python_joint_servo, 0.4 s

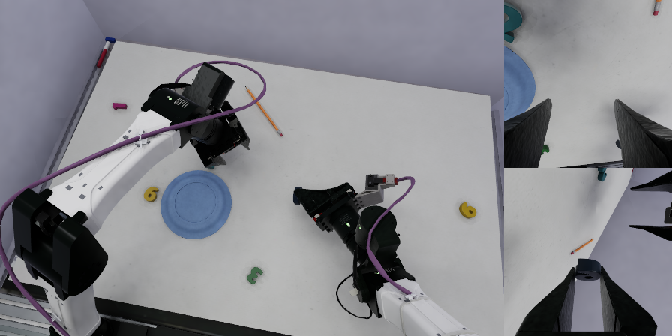R joints 22 96 33 43 -14 66, 366 -76 98, 75 57 -34, 5 46 89, 26. L joints -21 121 107 -55 4 -60, 432 98 108, 32 -20 -93, 57 -74 35, 60. Camera 145 1 779, 36 7 -93, 19 -98 0
right.servo_j([0.392, 1.678, 0.583, 0.745, -0.251, 1.155])
right.gripper.move(0.026)
left.servo_j([-0.370, 2.112, 1.863, -0.955, 0.070, -1.052])
left.gripper.move(0.060)

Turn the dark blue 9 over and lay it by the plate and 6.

right.servo_j([0.542, 1.865, 0.591, 1.153, -0.031, 1.600])
right.gripper.move(0.000)
left.servo_j([-0.313, 2.235, 2.028, -1.221, 0.365, -1.270])
left.gripper.move(0.061)
